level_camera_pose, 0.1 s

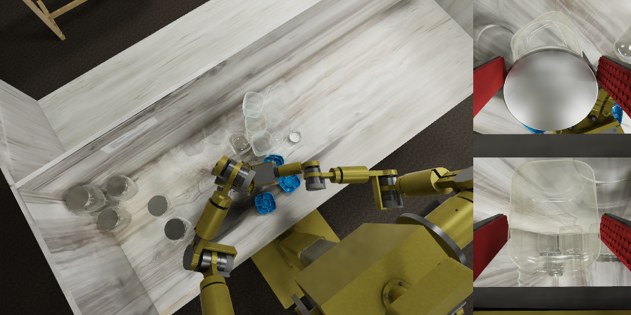R -15 1196 159, -86 50 -10, 12 0 -99, 81. L -42 1109 156, 0 100 4, 34 -4 94, 80. Camera 1257, 0 98 22, 100 0 0
R496799290414550490512500401081 L490777289500600504534496594080

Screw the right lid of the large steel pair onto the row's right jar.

R495799290414550489512499401071 L489778289501600504533496594066
